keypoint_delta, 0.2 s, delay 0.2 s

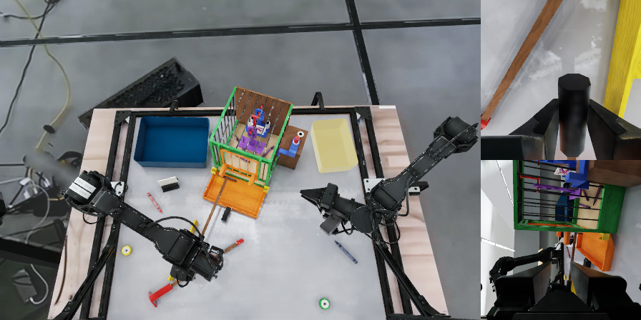R 178 846 260, -88 23 42, 25 97 -1, 26. L -147 960 125, 6 99 15, -93 0 36, 20. Camera 1026, -1 92 40, 100 1 0

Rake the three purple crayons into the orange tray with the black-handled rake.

R511500508499477498493488500 L499499499518501494481501507
